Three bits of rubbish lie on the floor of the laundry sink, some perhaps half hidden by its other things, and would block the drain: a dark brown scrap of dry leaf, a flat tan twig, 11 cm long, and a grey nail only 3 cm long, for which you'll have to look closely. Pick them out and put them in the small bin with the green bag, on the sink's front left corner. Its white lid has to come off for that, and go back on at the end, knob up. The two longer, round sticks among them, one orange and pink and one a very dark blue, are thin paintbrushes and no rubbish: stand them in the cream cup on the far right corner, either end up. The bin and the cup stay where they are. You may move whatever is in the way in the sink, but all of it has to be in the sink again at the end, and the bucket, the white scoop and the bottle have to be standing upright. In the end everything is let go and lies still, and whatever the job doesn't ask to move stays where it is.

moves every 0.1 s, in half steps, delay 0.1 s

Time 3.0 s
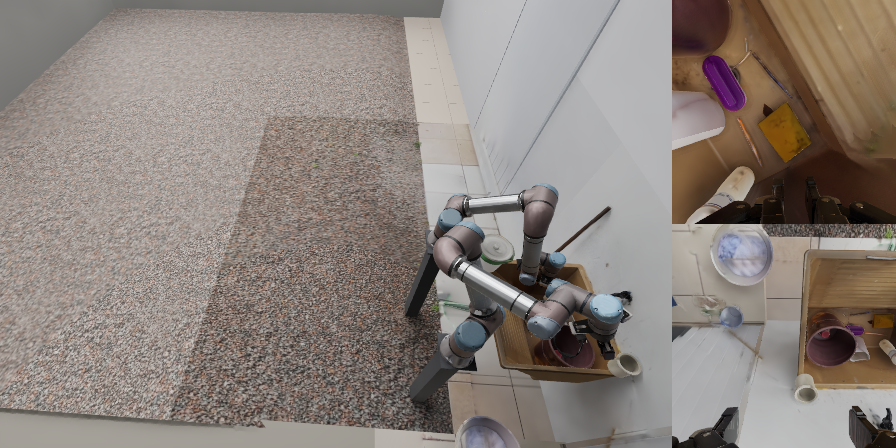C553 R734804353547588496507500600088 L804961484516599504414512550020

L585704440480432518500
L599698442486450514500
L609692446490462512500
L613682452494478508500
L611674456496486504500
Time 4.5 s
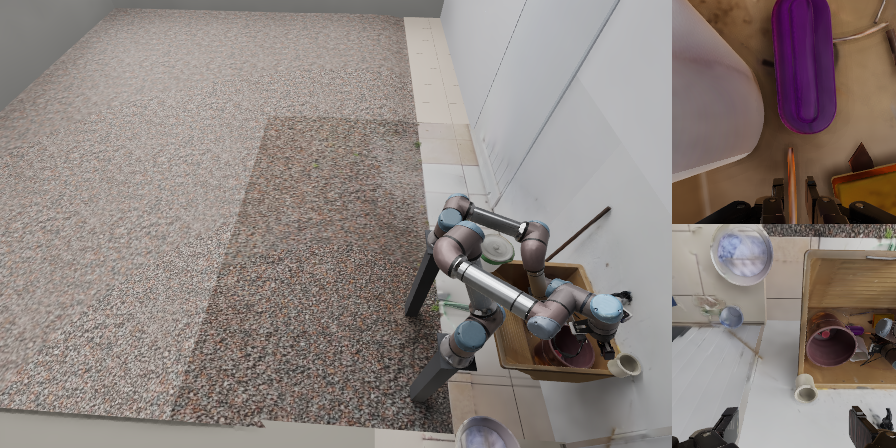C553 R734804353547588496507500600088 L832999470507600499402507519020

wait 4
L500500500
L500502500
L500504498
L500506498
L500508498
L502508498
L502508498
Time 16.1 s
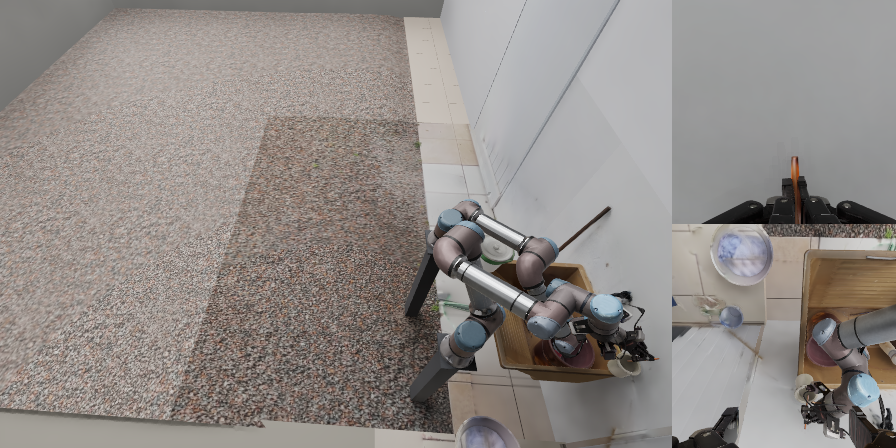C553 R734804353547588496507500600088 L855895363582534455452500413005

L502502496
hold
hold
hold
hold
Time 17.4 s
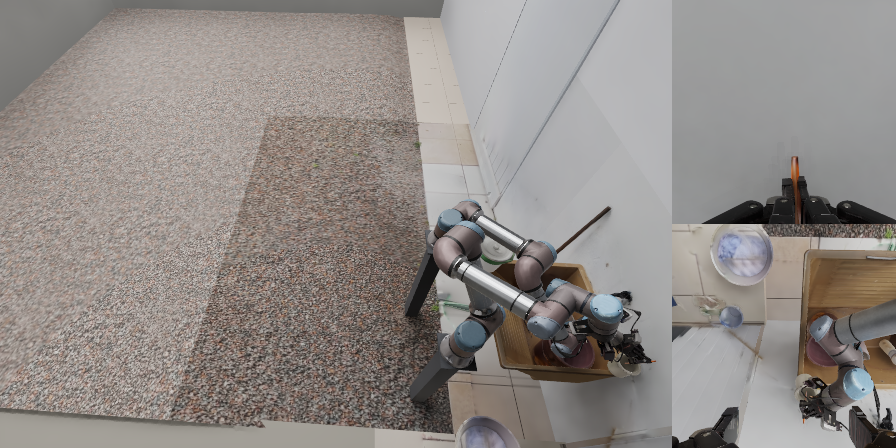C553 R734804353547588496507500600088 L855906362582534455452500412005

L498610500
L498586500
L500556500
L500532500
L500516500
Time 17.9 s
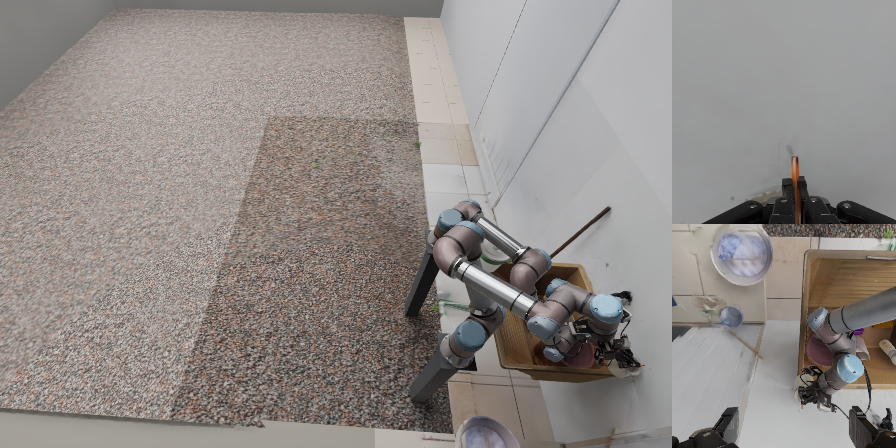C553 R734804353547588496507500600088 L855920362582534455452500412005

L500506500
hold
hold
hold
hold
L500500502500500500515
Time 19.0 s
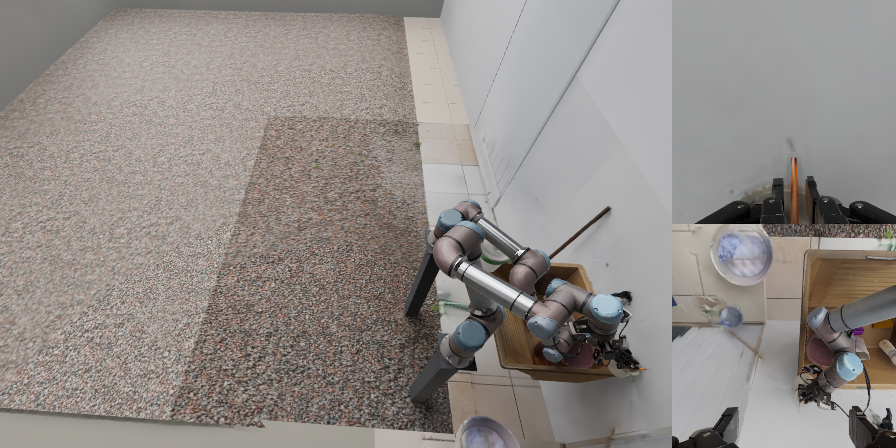C553 R734804353547588496507500600088 L855920362582534455452500412020

L492492504
L484484508
L466466521
L449444529500502500500
L433448557504504504500
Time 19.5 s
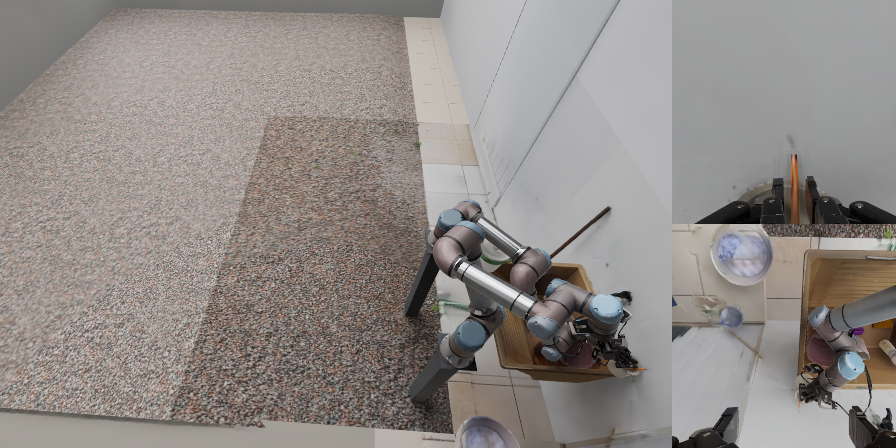C553 R734804353547588496507500600088 L853919364582535455452500412020

L422452580506508506500
L418482616514516512500
L419512642518524516500
L424542670524530519500
L426564686526534521500
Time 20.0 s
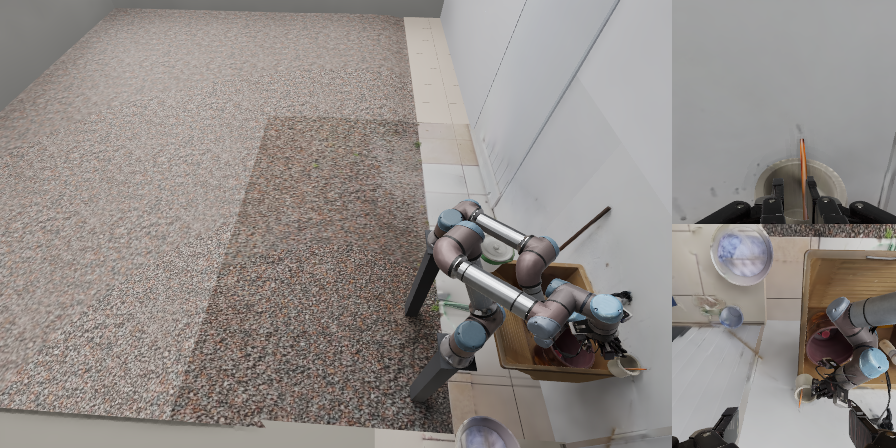C553 R734804353547588496507500600088 L841917379577542452445503416020

L428580694529536523500
L428588698529536523500
L428604692531538525500
L428614684531538525500
L426632670531538525500
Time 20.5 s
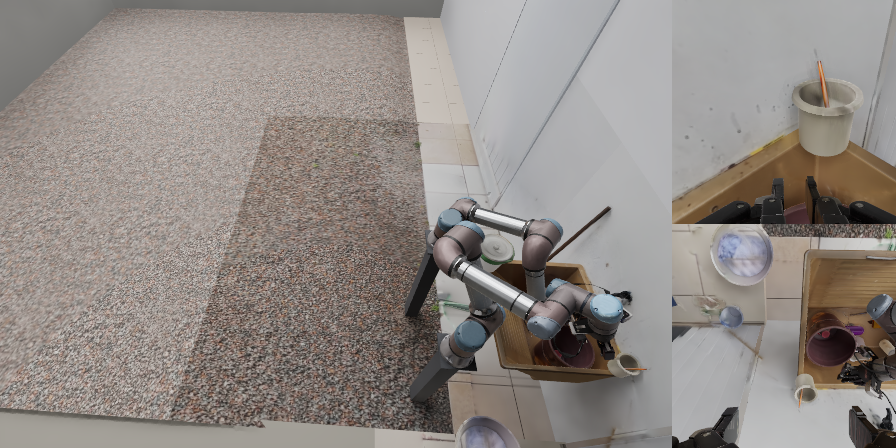C553 R734804353547588496507500600088 L831931408560559447430508429020

L425646660531538525500
L425656652531538525500
L425666648531538525500
L423674646531538527500
L423674646531538527500
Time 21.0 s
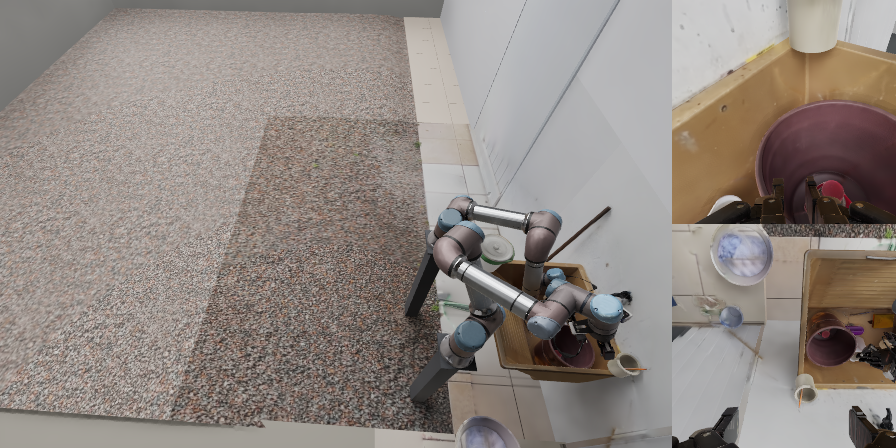C553 R734804353547588496507500600088 L820954431541575448416508446020

L423678636533540527500
L425680628535542529500
L430686598539548533500
L435692569545554537500
L445694529549558541500
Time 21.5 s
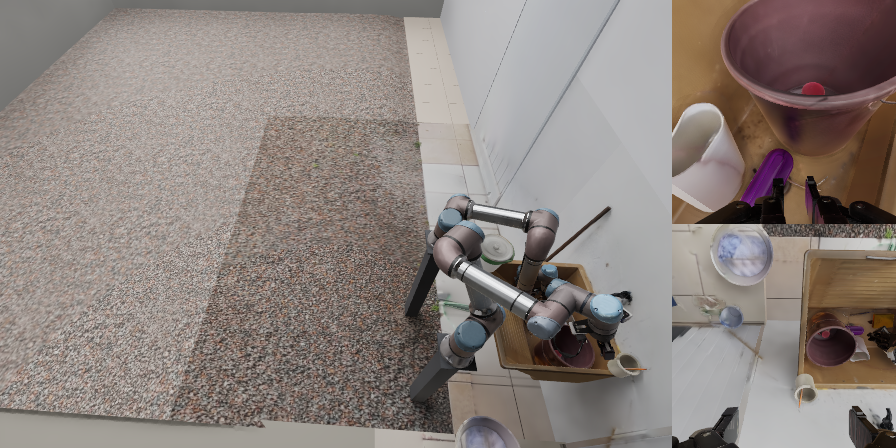C553 R734804353547588496507500600088 L809981449518588457406502467020

L450694499551562541500
L460674483543554537500
L465654473537546529500
L476616479524530519500
L484584482514518512500
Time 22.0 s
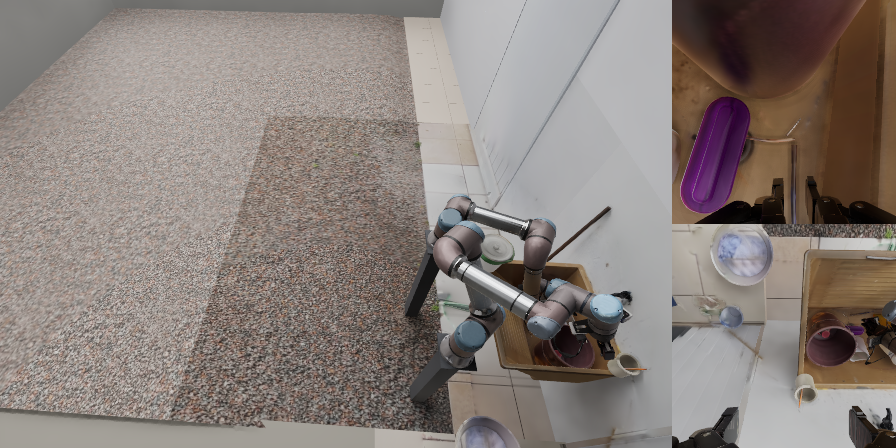C553 R734804353547588496507500600088 L803999448491597477401489493020

L490554488508510508500
L494532494504504504500
L498516496
L498508498
L500504498
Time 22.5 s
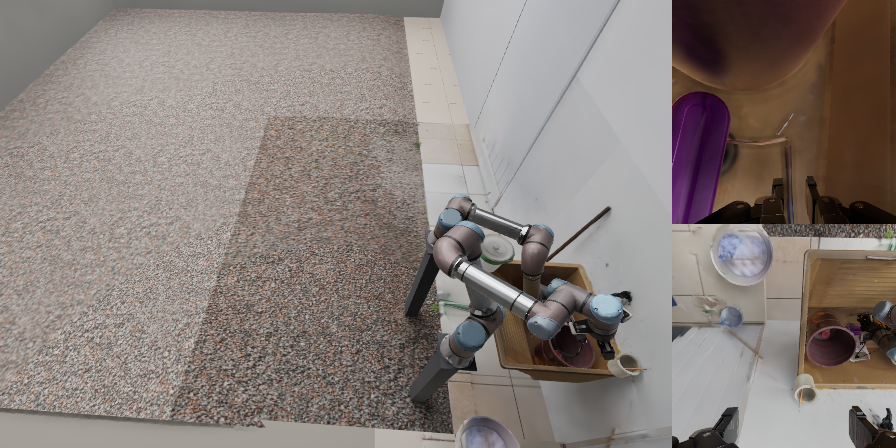C553 R734804353547588496507500600088 L801999447487597481401486497020

hold
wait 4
L500506500500500498494
L500514498500500498494
L500528496500500496494
L502540494500500494490
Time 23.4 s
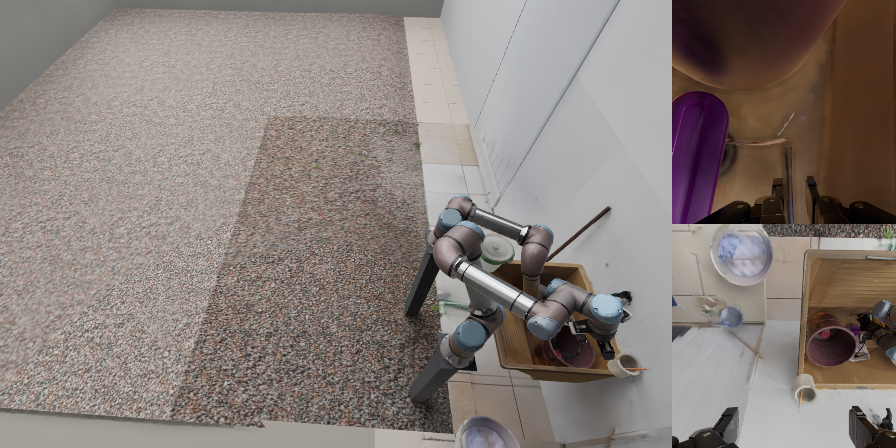C553 R734804353547588496507500600088 L801999447487597481401486497015

L502544494500500494500
L502542494500500494500
L500534496
L500526496
L500518498
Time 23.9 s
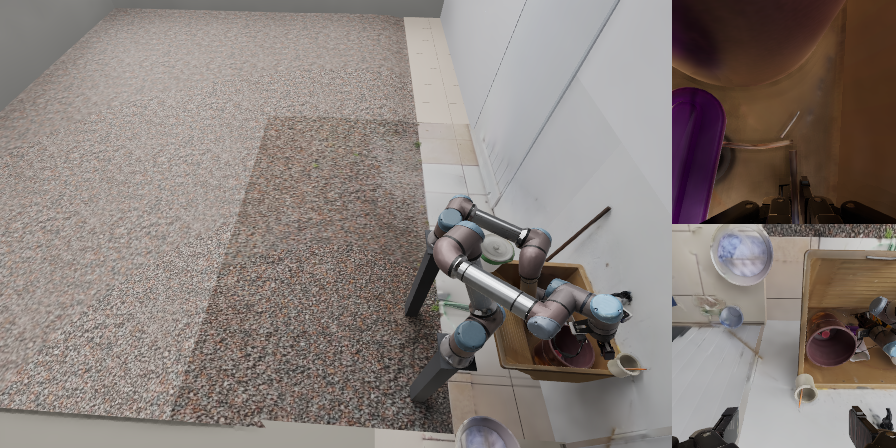C553 R734804353547588496507500600088 L801999446490598481401489497010

L500512498
L500508498
L500504498
hold
hold
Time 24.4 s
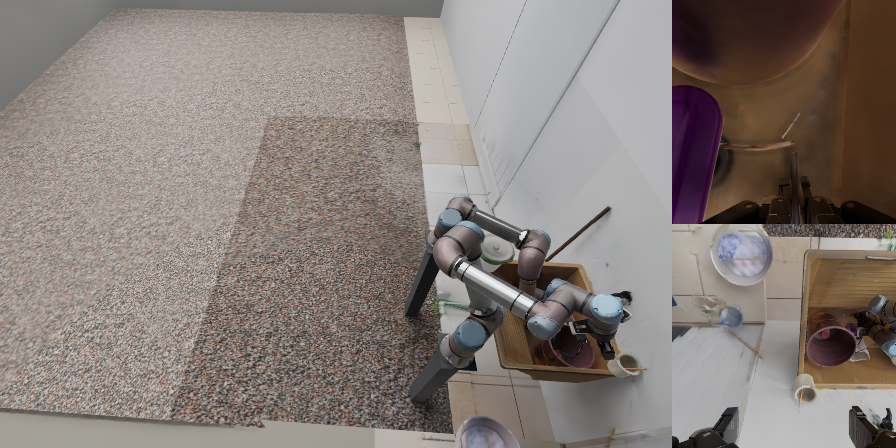C553 R734804353547588496507500600088 L801999446490598481401489497010

hold
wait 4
L498500502502500500490
L498500502502500500490
L498500502502500500490
hold
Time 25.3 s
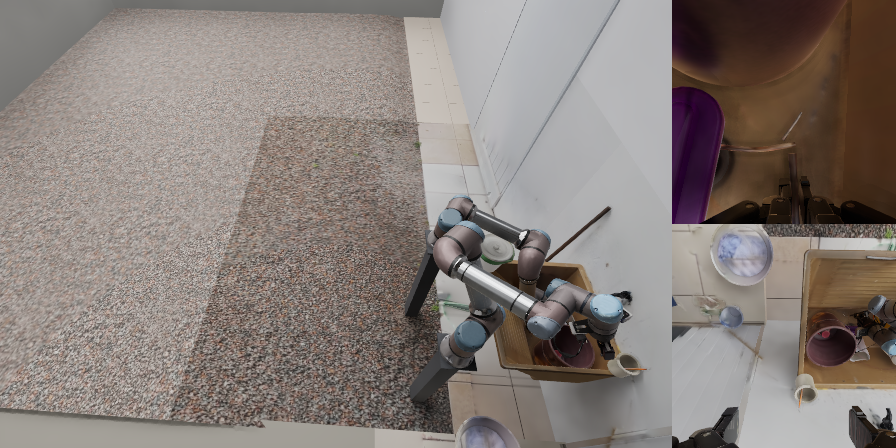C553 R734804353547588496507500600088 L802999446491598481401490496006

L498500502500500500494
L498500502500500500494
L500492504500500500494
L500484506
L502460514496496498494
L506434522492492494494
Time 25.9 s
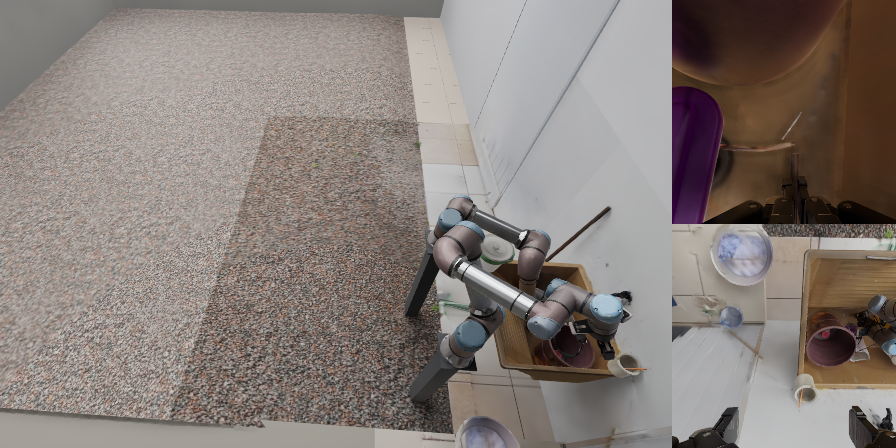C553 R734804353547588496507500600088 L801999446491598481401490496006

L519396530480480484494
L525366535469470477494
L533338529459460469494
L540316519451452465494
L548302493447450463494
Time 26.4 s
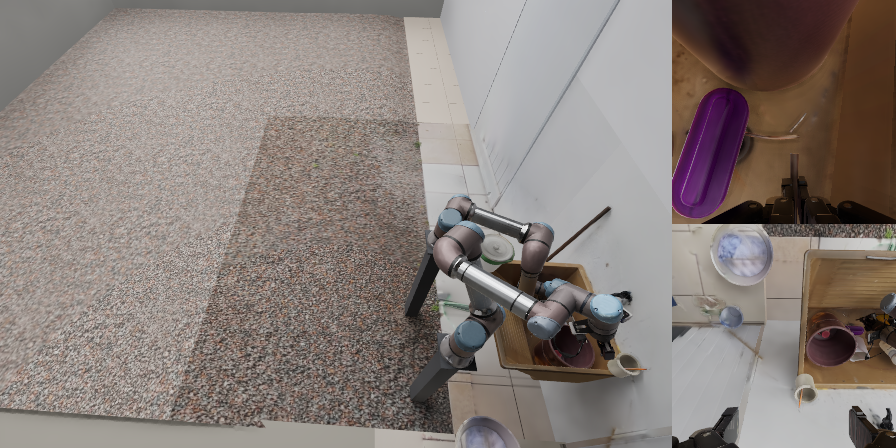C553 R734804353547588496507500600088 L804999450504595468401499484006

L553292469447448461494
L557288449447450461494
L559284435449450463494
L558284427449452463494
L560282423451452463494
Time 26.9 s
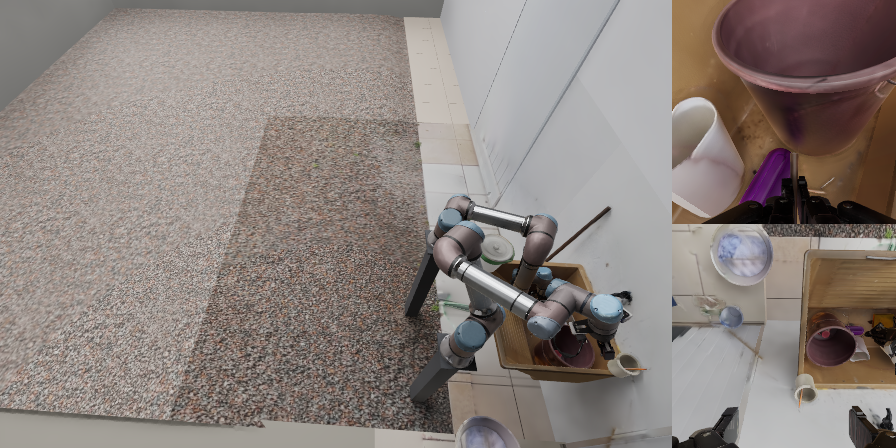C553 R734804353547588496507500600088 L812976444533580450410510457006

L560284421451452465494
L560286419451452465494
L564296407455456467494
L566306397457460469494
L569324377463466473494
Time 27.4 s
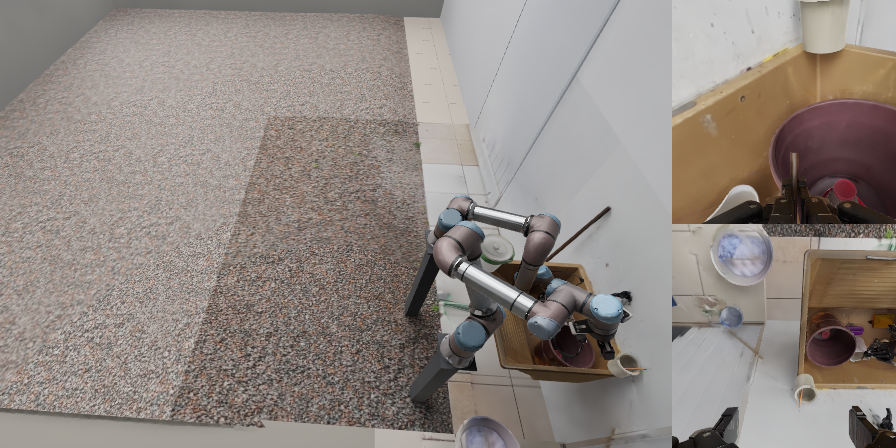C553 R734804353547588496507500600088 L822945431559559444426512434006

L575338360467470477494
L579350346472474481494
L581358338476478483494
L580364332478478484494
L582366328480480484494
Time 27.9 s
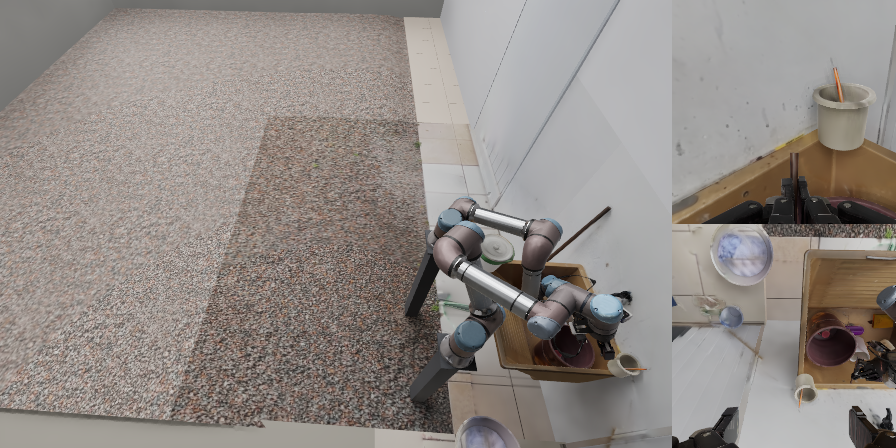C553 R734804353547588496507500600088 L834923409572543446437508423006

L582368328480480484494
L582374328480480486494
L583384334482482486494
L583390338482482486494
L579412360486486488494
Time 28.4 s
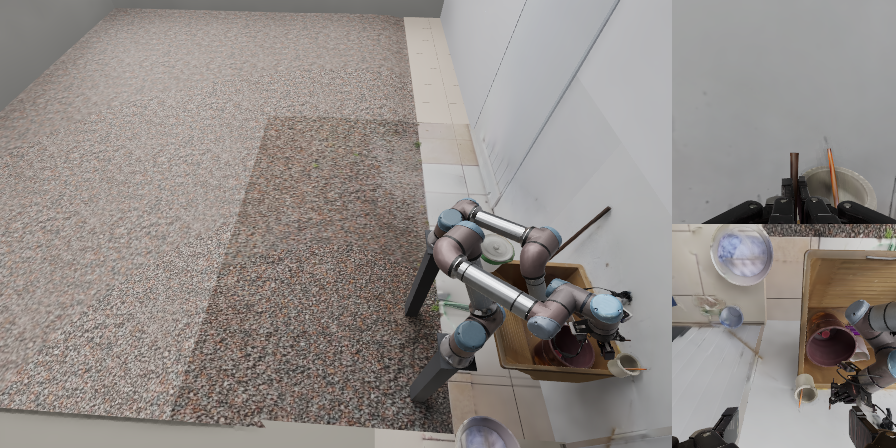C553 R734804353547588496507500600088 L846905384581531450446504416006

L575430380488488490494
L564454413492492494494
L553474439496494496494
L535486463
L522494480
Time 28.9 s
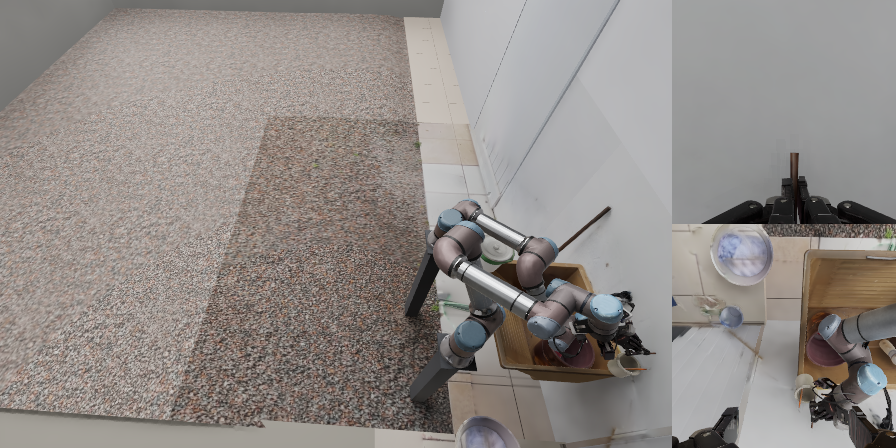C553 R734804353547588496507500600088 L856897368584525453451502413006

L512498490
L506498496
hold
hold
hold
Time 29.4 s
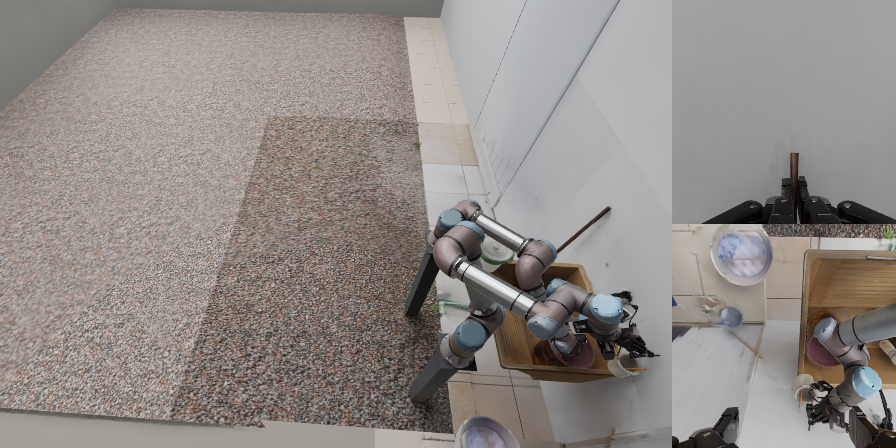C553 R734804353547588496507500600088 L858896367585525453451502413006

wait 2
L500516502
L500534500
L500574498
L500608496
L500622496
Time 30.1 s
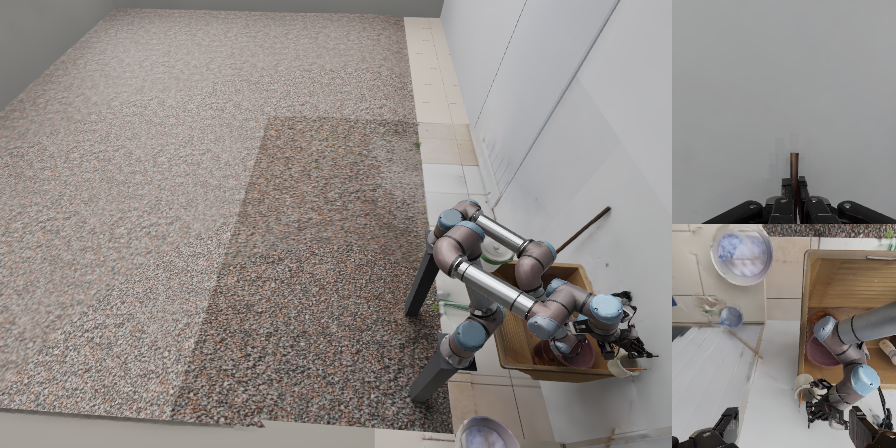C553 R734804353547588496507500600088 L858904367585526453451502413006

L500628496
L498606498
L498582498
L498554498
L498532498
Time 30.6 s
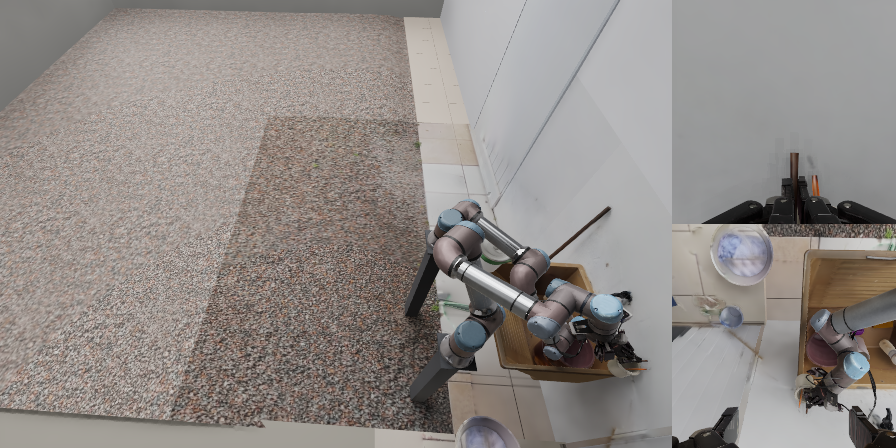C553 R734804353547588496507500600088 L858918367585525453451502413006

L498516498
L498508498
L498504500
hold
hold
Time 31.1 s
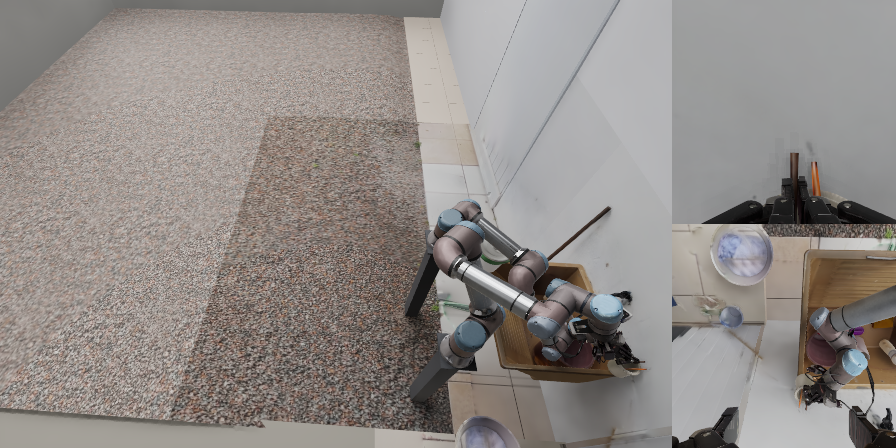C553 R734804353547588496507500600088 L858920367585525453451502413006

hold
hold
L500500500498500502514
L500500500498500502514
L502498500498500502514
L502496498498500500514
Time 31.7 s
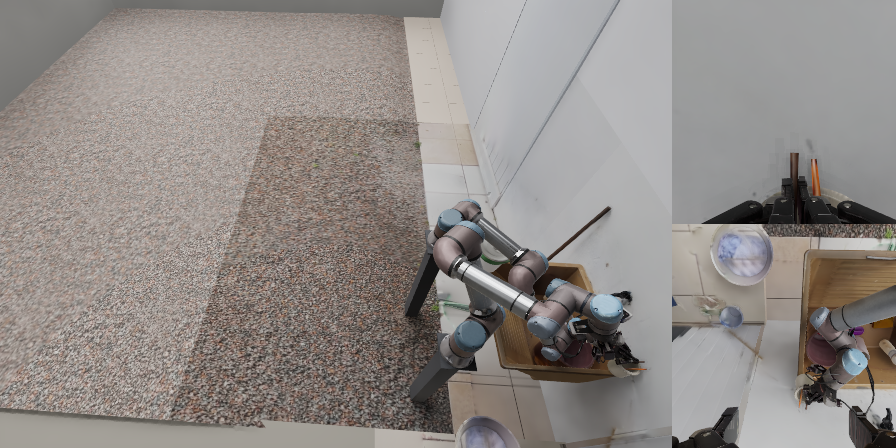C553 R734804353547588496507500600088 L857921367584526453451502413014

L502494500500500500505
L502494500
L496490504
L488484508
L468472519
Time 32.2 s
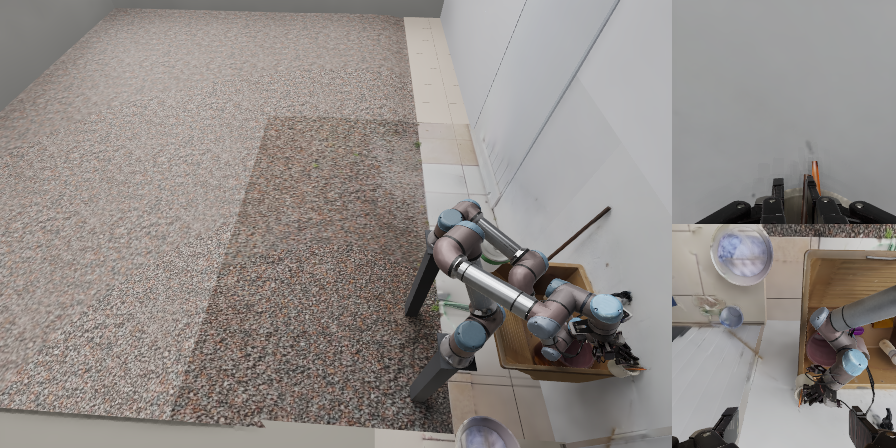C553 R734804353547588496507500600088 L857920367584526453451501413019

L453460529
R500502500 L425448550502500504500
R502504502 L405442570504500508500
R510524508498492502500 L388444598506498516500
R518544516496486502500 L375450623511496524500
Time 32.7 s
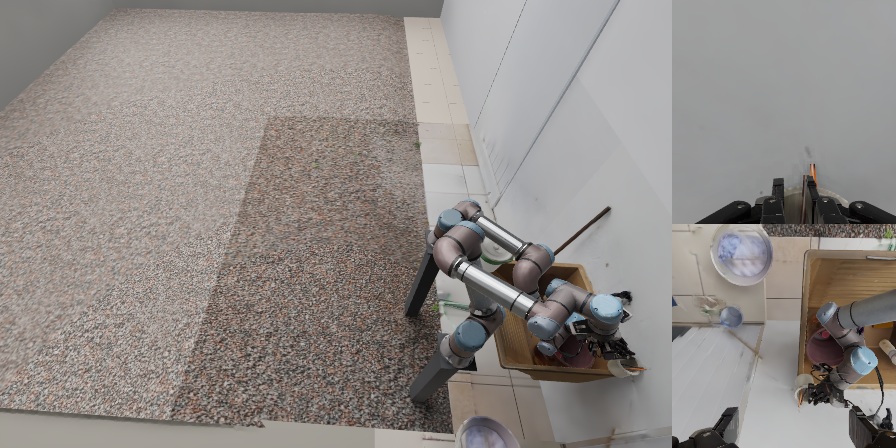C553 R735805353547588496507501600088 L848913373584528453451501413019

R533582529492474506460 L365458647513496530500
R545616541490464508460 L359464663515494536500
R559648553486454510460 L356470673517494540500
R567672563484448512490 L354472677519494542500
R573688568482442512466 L352476681519494542500
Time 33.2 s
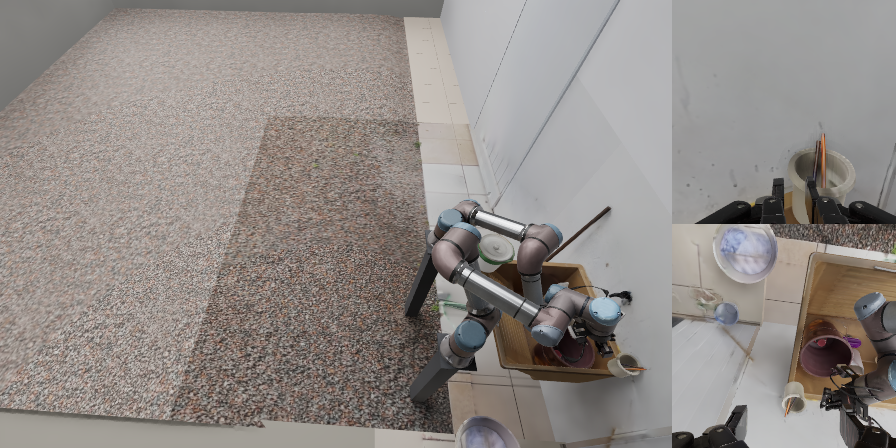C553 R741820358544590500490505599060 L829906396579545458453499412019

R576696572482440514482 L354476683519494542500
R578700574482438514494 L354478683519494542500
R578702574482438514494 L354478683519494542500
R578702574482440512500 L354478683519496542530
R578704574482440512500 L354478683519496542530
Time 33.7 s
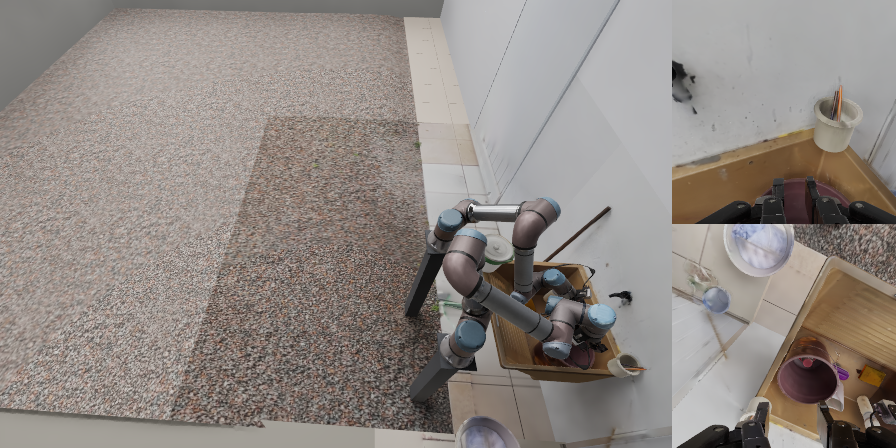C553 R753849368536593504459512590042 L807902422568565466456498410019

R576704574482440512500 L354478683519496542530
R576704574482440512500 L354478681519494542530
R576704574482440514500 L354478681519494542516
R576704574482440514500 L354478681519494542500
R576704574482440514500 L354478681519494542500
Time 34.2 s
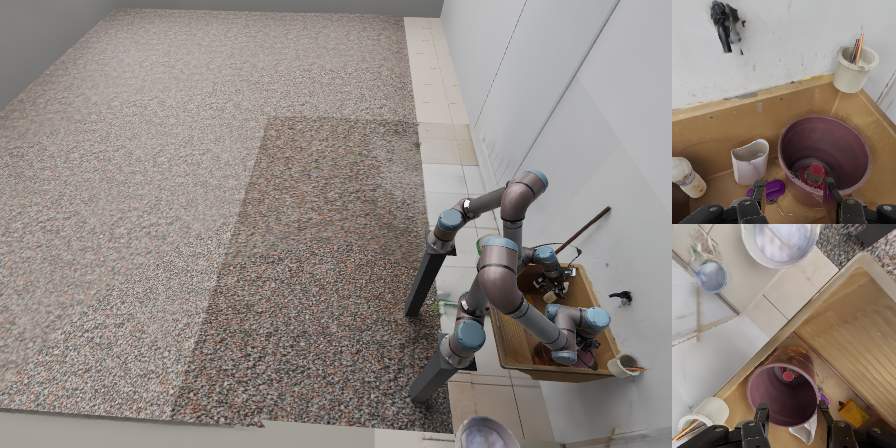C553 R766883380527596506430516570042 L784898452551582475459498409049

R578702574482440512500 L354478681519494544500
R578702572482440512500 L354478681519494544500
R580704572482438512500 L352478681519494544500
R580704572482438514500 L352476681519494544500
R580704572482438514500 L352476681519494544500
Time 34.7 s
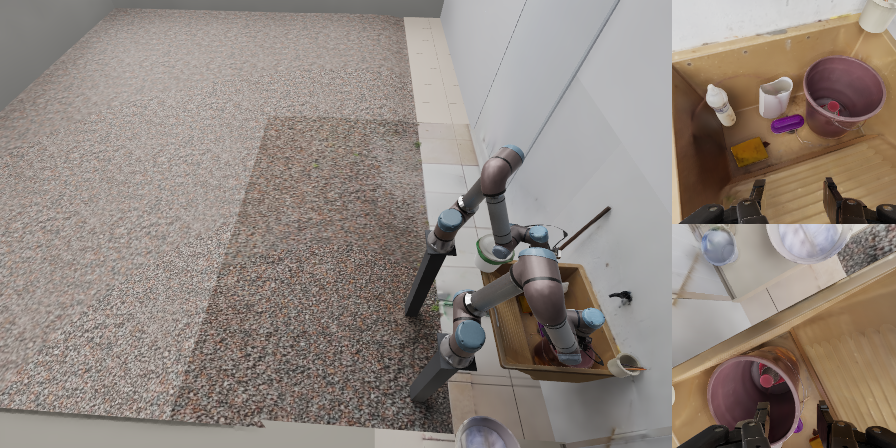C553 R777910390520598504413516546042 L764894476534593484463498407049

R578702570482440514500 L352476681519494544500
R575700568484440512500 L352476681519494544500
R565690559486448510500 L358480673517496542500
R557680551488456510500 L362482667517496540500
R543656537490468506500 L381492643515496534500
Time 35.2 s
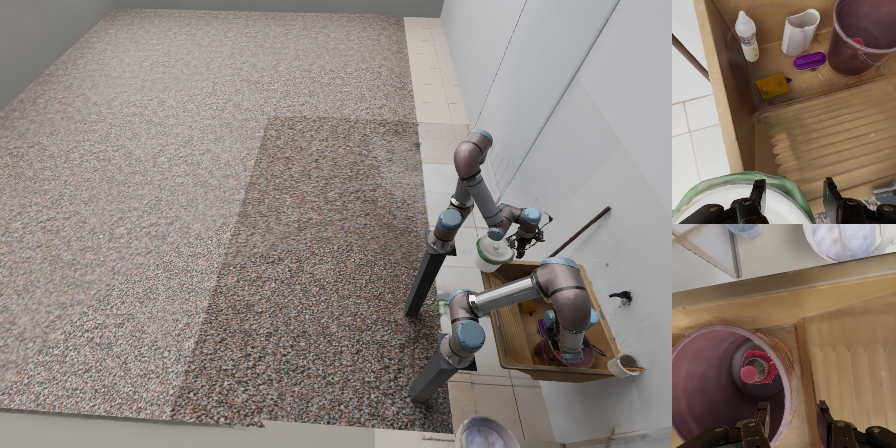C553 R788939400512599501402512517042 L743890503513599494466499406049

R533636525494478504500 L401502620513496530500
R522604516496488502500 L428510586508498522500
R514578508498492502500 L453516557506498514500
R508550504 L473514533504500508500
R504528502 L484512516
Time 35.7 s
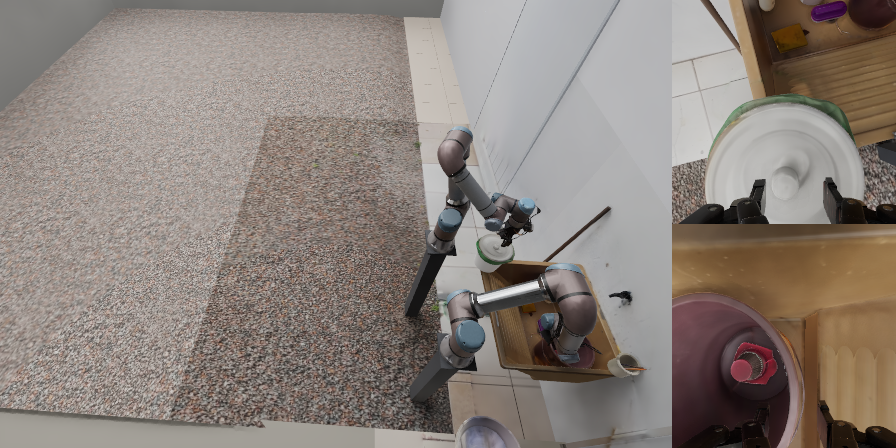C553 R792956403510599499401510507042 L731891518501600499468499405049

R502516502 L492508508
R502508500 L496506504
R502504500 L498504502
hold
hold
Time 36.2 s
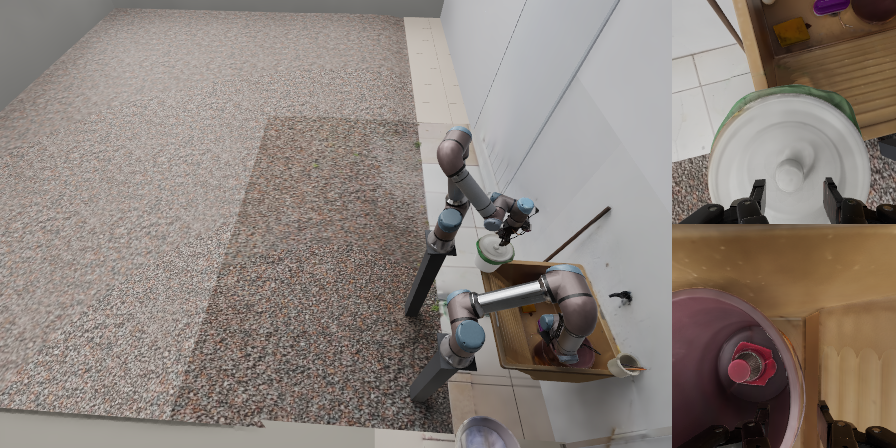C553 R792958403510599499401510507042 L730892519500600500467500406049

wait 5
R498506500 L500504500
R498510500 L500510502
R500526500 L498526502
R500538500 L496540504
R502556500 L496550506
R504568500500502498500 L494558506
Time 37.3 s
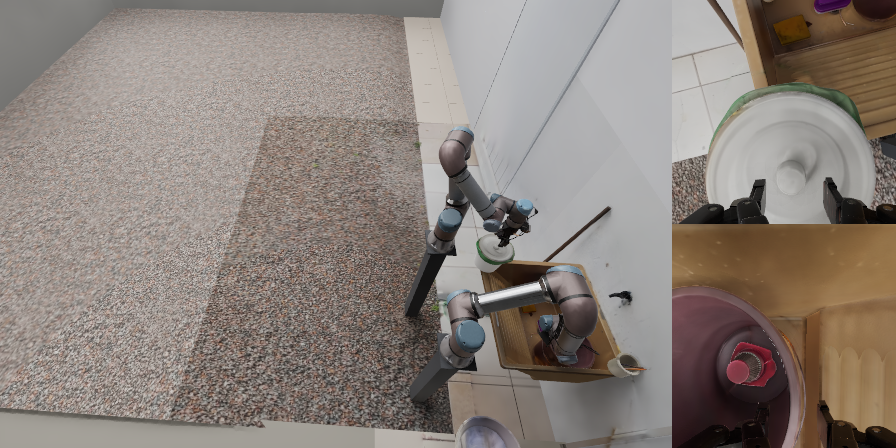C553 R792961403510599499401510507042 L730895519500600500467500406049

R504572500 L496552506
R506574500 L496544504
R506562500 L498532502
R504552500 L498522502
R504534500 L500514502
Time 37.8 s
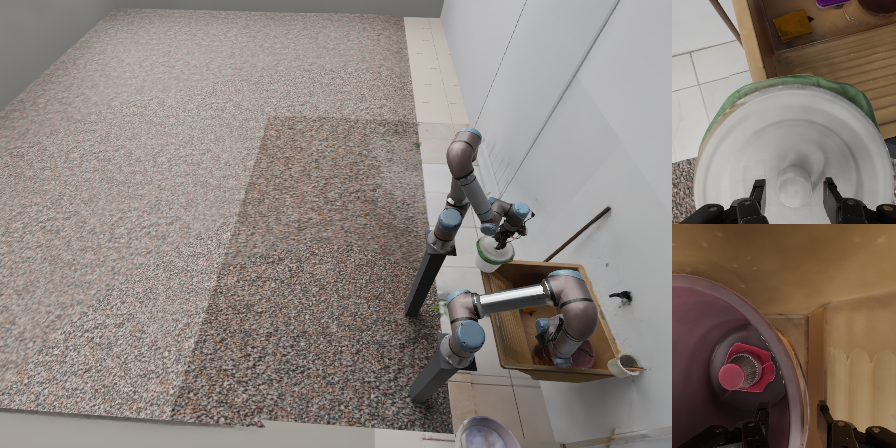C553 R793971403511599499401511507042 L729902520500600500467500406049

R502522500 L500508502
R500512500500500500460 L500504502500500500460
R500506500500500502460 L500502500500500500460
R500502500500500502460 L500502500500500500460
hold
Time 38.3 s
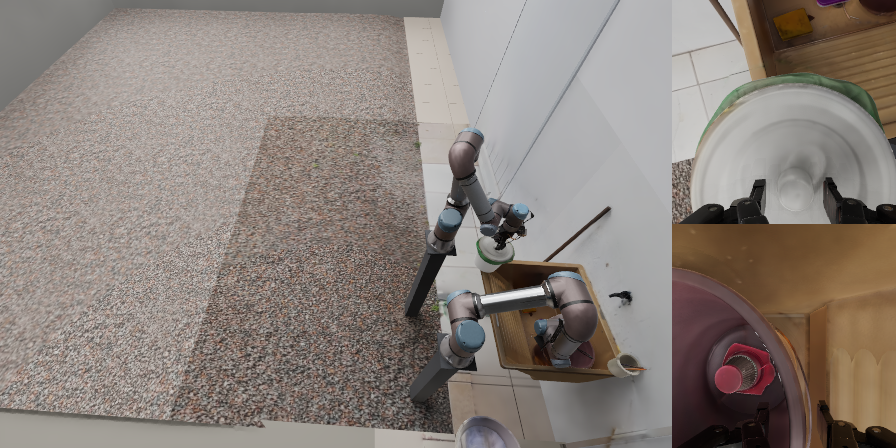C553 R793974403511599499401511507022 L729903520500600500467500406032

R498500500500500500470 L500496500500500500464
R498500500500500500486 L500492500500500500471
R502496500500500500492 L498476502500500500471
R502490500500500500492 L498460504500500500471
R508486500500500500492 L499446528
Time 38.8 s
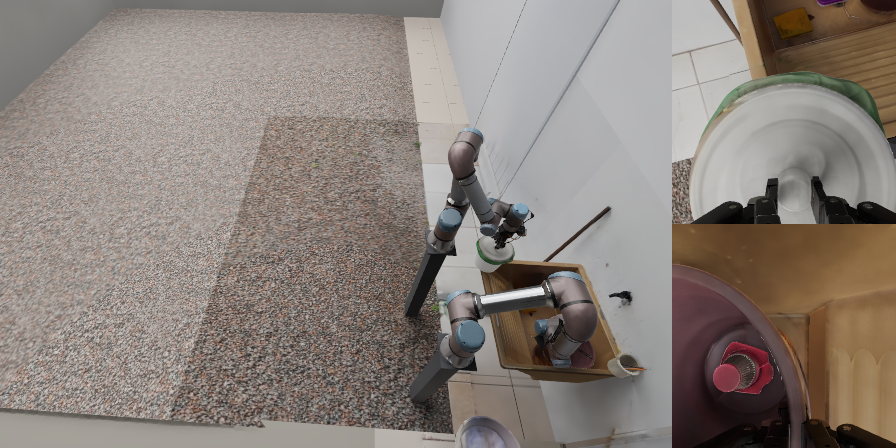C553 R793974403510599499401510507009 L729902520500600500467500406029

R514480498 L497436550
R528480495 L494442596
R538480493 L493452634
R542488493 L490464672
R544492491 L486474698
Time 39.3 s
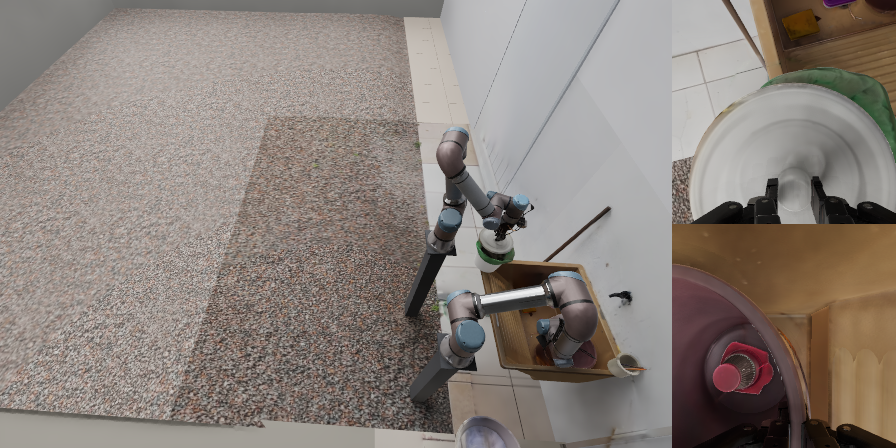C553 R796972402510600499401510507009 L728894532500600500467500406029

R538500493 L483482714
R530506493 L481486724
R518512496 L481488730
R512514496 L481490732
R508512498 L483490718
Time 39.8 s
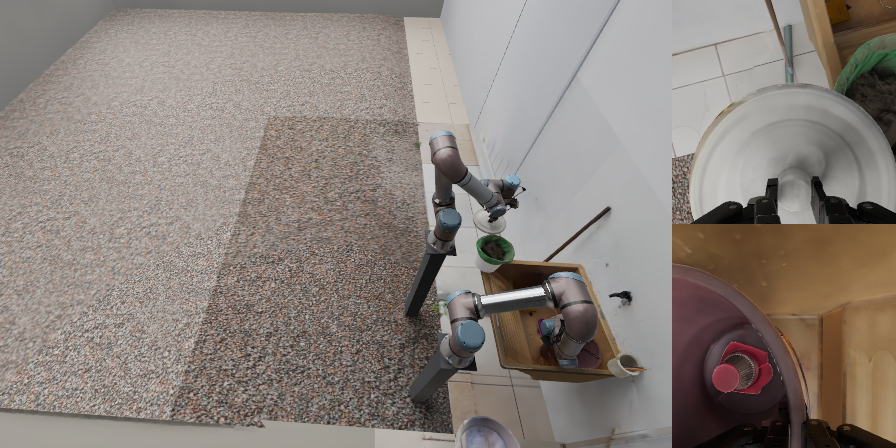C553 R800973402510600499401510507009 L726891569500600500467500406029

R508508498 L482492704
R510504498 L485492664
R510500498 L489494630
R510498498 L492496586
R510496498 L495496552
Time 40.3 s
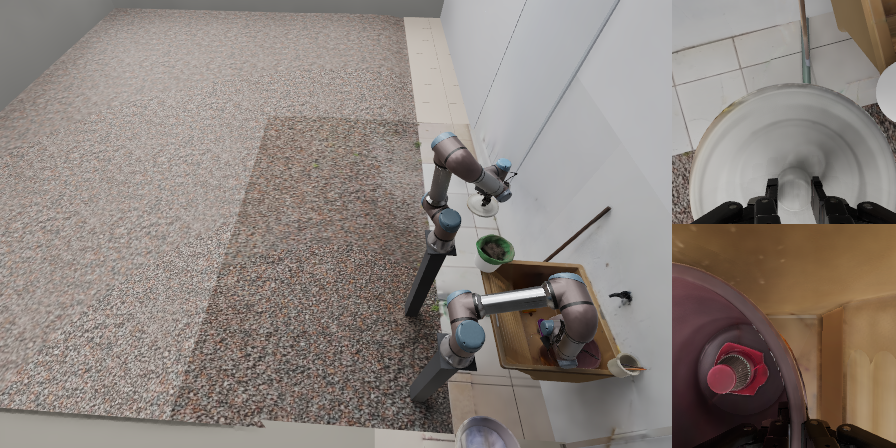C553 R800974402509600499401509507009 L724891591500600500467500406029

R510496498 L499498528
R510496498 L500498514
R510496498 L502498506
R510496498
R510496498
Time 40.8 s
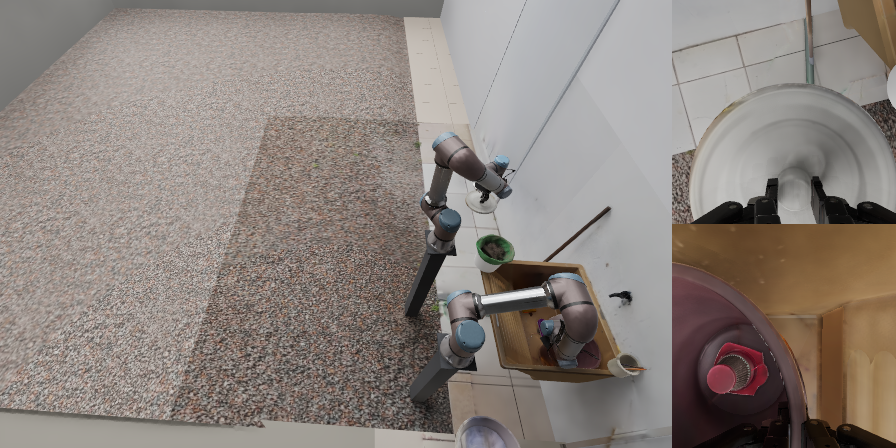C553 R800974402509600499401509507009 L724891595500600500467500406029

R510496498
R510496498
R510496498
R510496498
R508496498500500496525
R508496498500500496525
R506496498500500496525
R506496498500500498525
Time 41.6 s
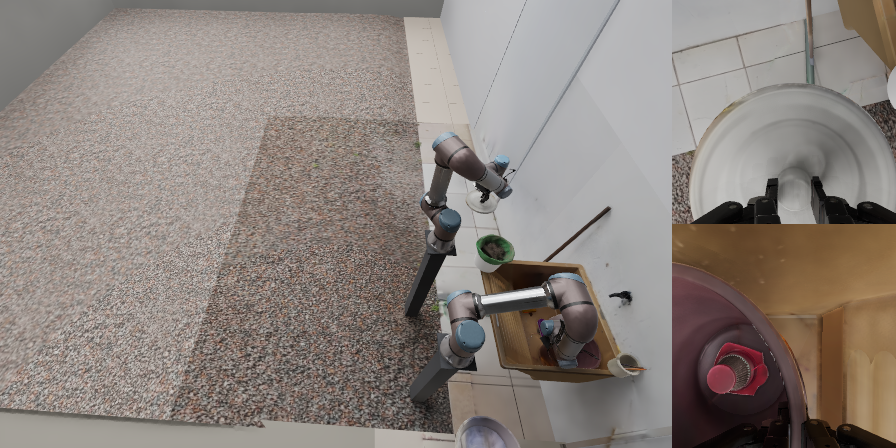C553 R800974402510599499401510507016 L724890595500600500467500406029

R498498498500500500517
R496498498
R494486498
R492472498
R490444502500502500500
